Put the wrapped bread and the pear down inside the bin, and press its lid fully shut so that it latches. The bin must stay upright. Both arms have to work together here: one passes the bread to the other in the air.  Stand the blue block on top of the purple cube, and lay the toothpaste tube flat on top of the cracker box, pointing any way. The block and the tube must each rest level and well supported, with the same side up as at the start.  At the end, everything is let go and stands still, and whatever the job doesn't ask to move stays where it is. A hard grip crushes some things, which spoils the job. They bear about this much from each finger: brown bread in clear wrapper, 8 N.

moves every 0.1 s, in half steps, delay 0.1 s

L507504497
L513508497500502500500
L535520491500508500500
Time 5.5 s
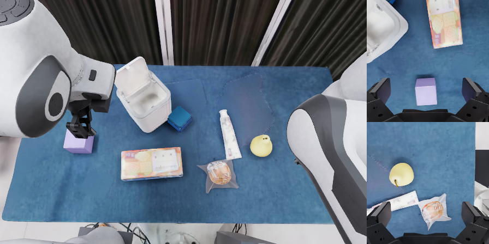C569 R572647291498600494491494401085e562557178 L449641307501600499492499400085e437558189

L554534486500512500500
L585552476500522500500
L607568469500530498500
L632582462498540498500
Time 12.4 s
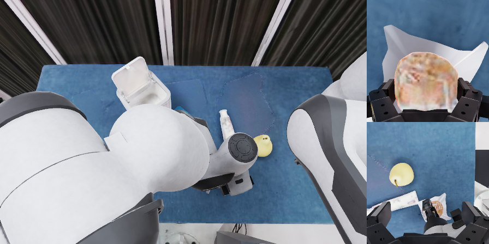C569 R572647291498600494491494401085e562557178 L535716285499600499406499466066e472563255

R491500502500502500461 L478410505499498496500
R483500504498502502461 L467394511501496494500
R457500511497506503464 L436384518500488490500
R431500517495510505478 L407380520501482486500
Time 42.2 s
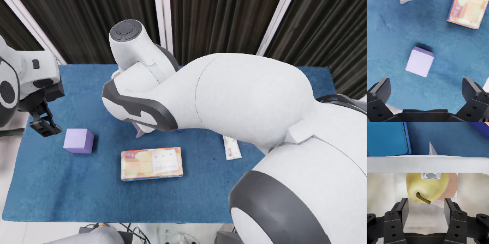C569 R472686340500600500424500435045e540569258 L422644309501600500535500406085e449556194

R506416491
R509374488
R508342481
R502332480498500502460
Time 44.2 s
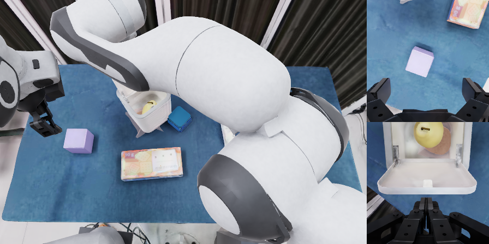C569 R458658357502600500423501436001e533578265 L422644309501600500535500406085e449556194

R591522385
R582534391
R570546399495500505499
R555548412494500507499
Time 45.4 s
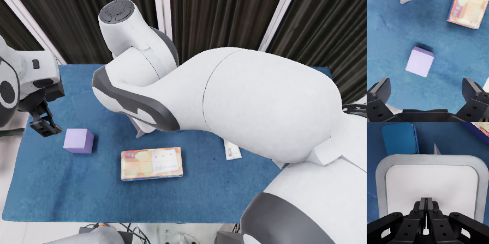C569 R473673341502600503424504435001e542565253 L422644309501600500535500406085e449556194

R514514464493500505499
R514514466493500505499
R514514466493500505499
R514514466493500505499
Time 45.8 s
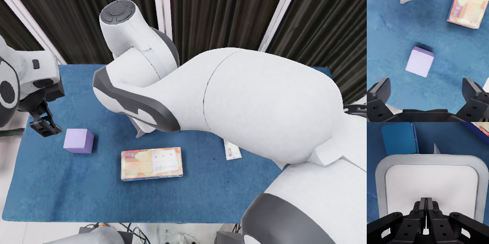C569 R473673340502600503423503436001e542564253 L422644309501600500535500406085e449556194

R514514466493498503499
R511514470494498501499
R510514474494496499499
R508514481494496499499
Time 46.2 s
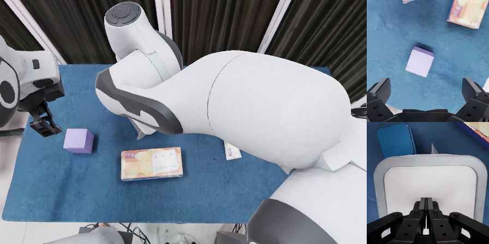C569 R474673338500600502423501436001e543563251 L422644309501600500535500406085e449556194

R505514487
R504514491
R504514491
R504514493
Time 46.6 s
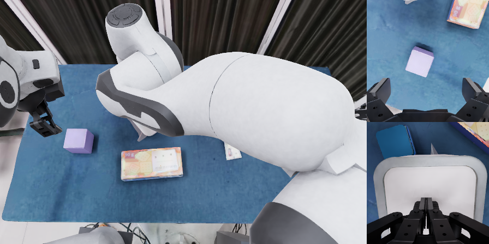C569 R475673337500600501423501436001e543563251 L422644309501600500535500406085e449556194

R504514493
R504514493
R504514493
R504514493
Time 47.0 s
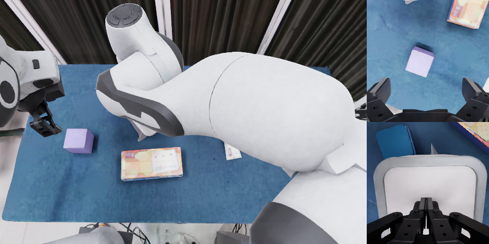C569 R475673337500600501423501436001e543563251 L422644309501600500535500406085e449556194

R504514493
R504514493
R504514493
R504504493
R504494493
R506470491
R508446492
R520432492498502500540
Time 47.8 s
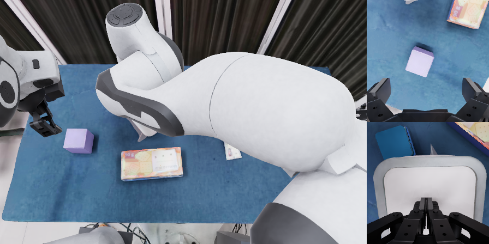C569 R475672336500600500424500436001e544562250 L422644309501600500535500406085e449556194

R530422496502504500540
R556432498504508501540
R577446493504510501540
R592468490502512500537
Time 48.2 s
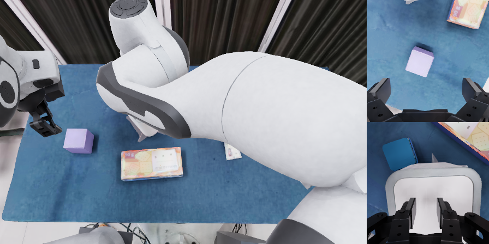C569 R480667334501600499422500438032e546560246 L422644309501600500535500406085e449556194

R597484489504512501526
R581490494504512501515
R564492498505512503500
R562498500507516504500
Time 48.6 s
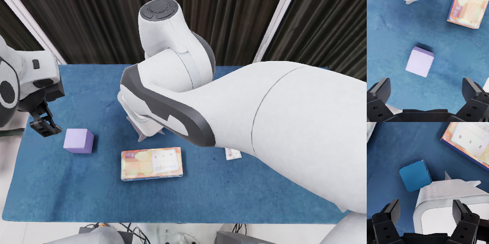C569 R495668331502600497418500443064e551556240 L422644309501600500535500406085e449556194

R566502500507522504500
R591518498508530502500
R612528495508538502500
R634540489508544502500
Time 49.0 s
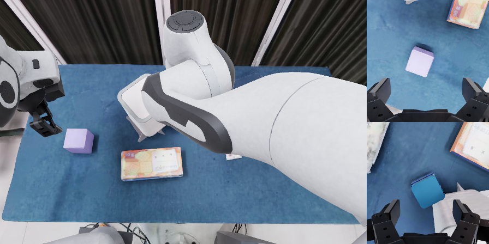C569 R506673328501600496413499451064e554554237 L422644309501600500535500406085e449556194

R645548486508546502500
R640546487508544502500
R632544489508540502500
R606530495508532500500
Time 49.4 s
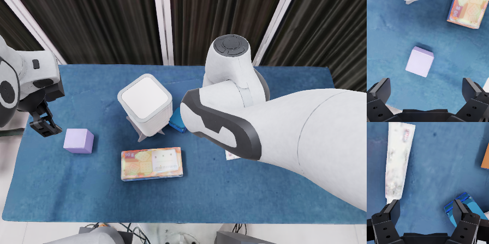C569 R529684323501600496405499470064e558553234 L422644309501600500535500406085e449556194

R586520501508524500500
R555504510508516500500
R533494518508512500500
R513484525508506500500
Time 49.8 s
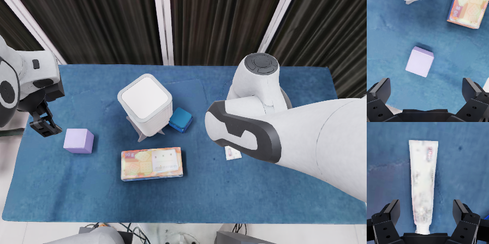C569 R544692319500600496402500481064e560553235 L422644309501600500535500406085e449556194

R502478529508504500500
R497474532508502500500
R495474532508502500500
R495474532508502500500
R495474532508502500500
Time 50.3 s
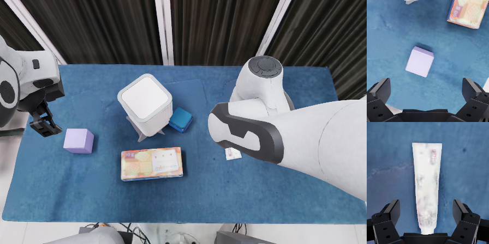C569 R545693319500600496402500482064e561553234 L422644309501600500535500406085e449556194

R496476528508502500500
R497480522
R498488516
R498498508
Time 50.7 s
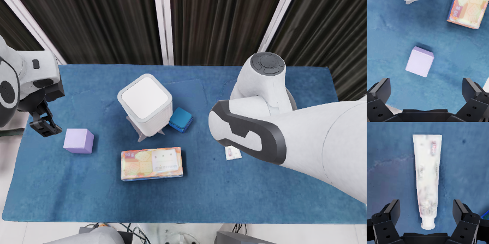C569 R545689322500600501401500483064e561553233 L422644309501600500535500406085e449556194

R498504502
R498506498
R500506498
R502506498
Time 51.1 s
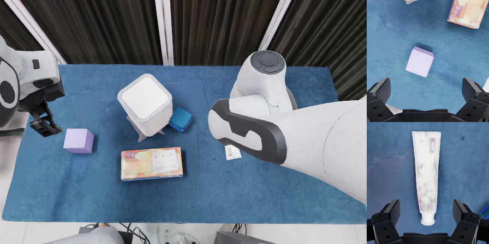C569 R544688323500600501401500483064e561552233 L422644309501600500535500406085e449556194

R502506498
R502506498
R502506498
R502506500
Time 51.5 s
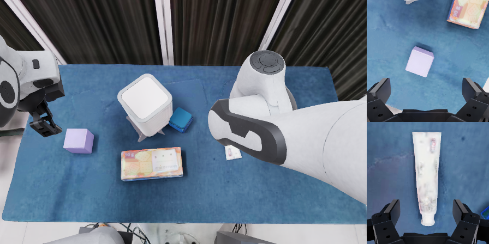C569 R544689322500600501401500483064e561553233 L422644309501600500535500406085e449556194

R500506500
R500504502
hold
hold
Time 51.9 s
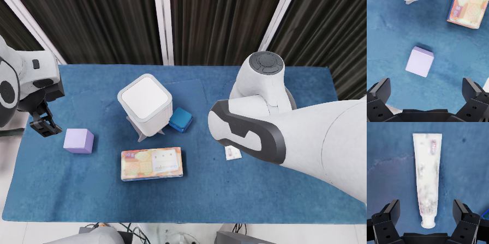C569 R545689322500600500401500483064e561553233 L422644309501600500535500406085e449556194

R499498504
R499498504
hold
hold
hold
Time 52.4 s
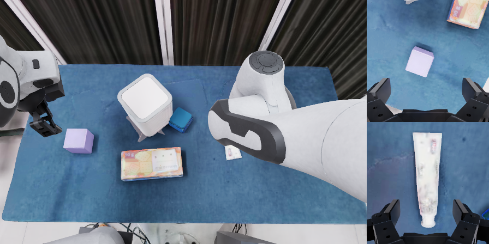C569 R545689322500600500401500483064e561553234 L422644309501600500535500406085e449556194

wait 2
R500508500
R500516500
R500536502
R497556503
R497576505500498500500
R497590503
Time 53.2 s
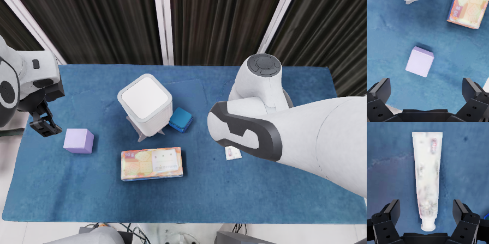C569 R545693322500600500401500483064e560554237 L422644309501600500535500406085e449556194

R497586503
R497576505
R498562508
R498552510
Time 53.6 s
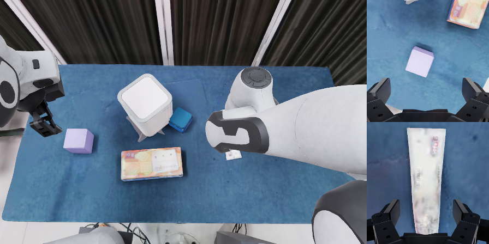C569 R544706322501600499402500482064e559558247 L422644309501600500535500406085e449556194

R500540510
R500530508
R500518508
R499508506
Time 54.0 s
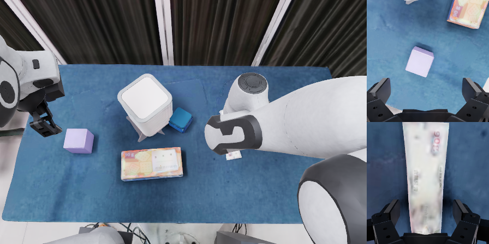C569 R544713322500600498402500482064e558561253 L422644309501600500535500406085e449556194

R499500506504500501460
R499496506504500501460
R501496504504500501460
R501496504504500501460
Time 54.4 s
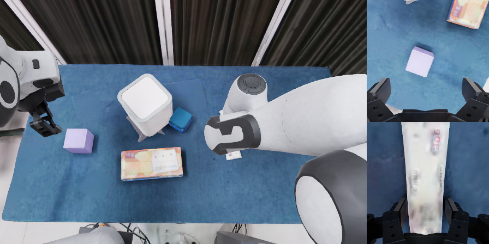C569 R544713322500600499402500482041e558562254 L422644309501600500535500406085e449556194

R502498502502500500464
R500498500502500500466
R500500498500500500466
R500500498500498500466
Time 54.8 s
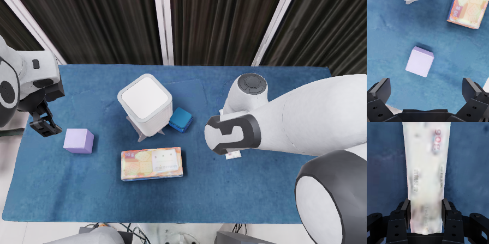C569 R544713323500600500402500482035e558561254 L422644309501600500535500406085e449556194

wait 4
R501490496
R500480498
R497456495
R492432492
R484420488500496500490
R479414483500494500490
R461414473500482500490
R448416459498472502490
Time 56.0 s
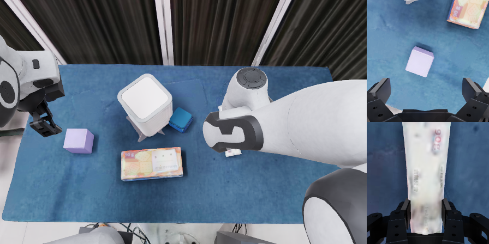C569 R542706324501600500402501480035e558559248 L422644309501600500535500406085e449556194

R426424446498460502490
R411430439498452502490
R417442442498456502490
R428454447498462502490
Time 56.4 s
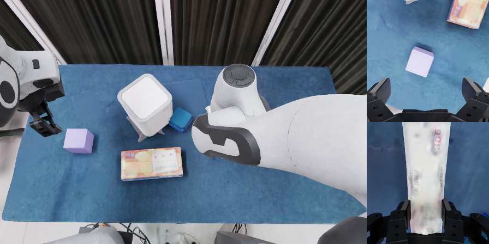C569 R531697319501600501407501462035e557555240 L422644309501600500535500406085e449556194

R449466456498468502490
R461474463498468502490
R453476461498456502490
R440476456498442502490
